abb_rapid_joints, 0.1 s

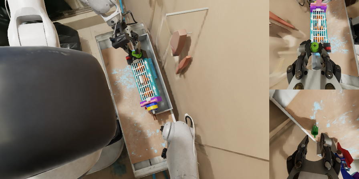R joints 18 -71 -50 -96 -168 -10 -41, 379 -120 51, 6 1 -100, -86 50 -4, 40. L joints -85 -17 121 -118 70 -7 37, 298 247 224, 31 -81 -50, -87 -3 -49, 23. Camera 216 -62 1056, 5 18 -98, 97 -25 0
T_ROB_R: MoveAbsJ [18.0,-70.5,-49.9,-95.6,-168.5,-10.2,-41.5], vmax, fine, tool0;
T_ROB_R: g_MoveTo 39.6;
T_ROB_L: MoveAbsJ [-84.6,-17.4,121.1,-117.7,70.1,-7.2,37.2], vmax, fine, tool0;
T_ROB_L: g_MoveTo 22.9;

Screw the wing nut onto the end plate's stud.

T_ROB_R: MoveAbsJ [15.6,-72.2,-50.0,-90.8,-167.9,-5.7,-42.7], vmax, fine, tool0;
T_ROB_R: g_MoveTo 41.3;
T_ROB_L: g_MoveTo 0.0;
